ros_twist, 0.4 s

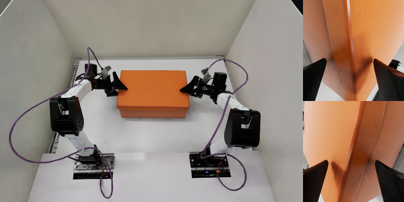R 363 -202 141, 56 72 -40, 24 -61 -76, 84. L 378 172 133, 34 -76 -55, -8 -61 79, 85. Camera -165 4 933, 51 -1 -86, -2 -100 0

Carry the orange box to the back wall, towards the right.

right_twist: {linear: {x: 0.003, y: 0.018, z: 0.016}, angular: {x: 0.04, y: -0.02, z: 0.07}}
right_gripper: {position: 0.085}
left_twist: {linear: {x: -0.004, y: -0.018, z: 0.000}, angular: {x: -0.06, y: 0.02, z: -0.05}}
left_gripper: {position: 0.085}
